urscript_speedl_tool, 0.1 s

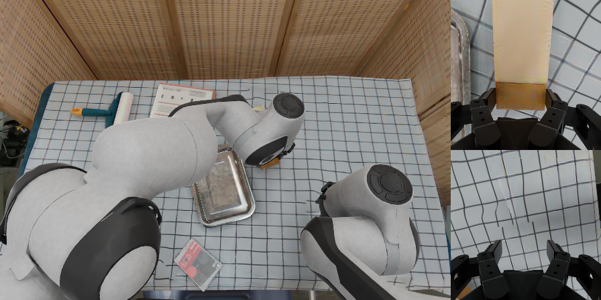R 260 735 110, 0 100 0, -24 0 -97, 60. L 148 817 297, 3 100 -1, 94 -2 35, 63. Camera 870, 1 93 37, 100 -1 0

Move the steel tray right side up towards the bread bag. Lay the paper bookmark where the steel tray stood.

speedl(in_tool([0.000, 0.000, 0.000, 0.00, 0.00, 0.00]), a=5) # right
rq_move(74) # right
speedl(in_tool([-0.001, -0.008, 0.072, 0.02, -0.02, -0.01]), a=5) # left
rq_move(95) # left
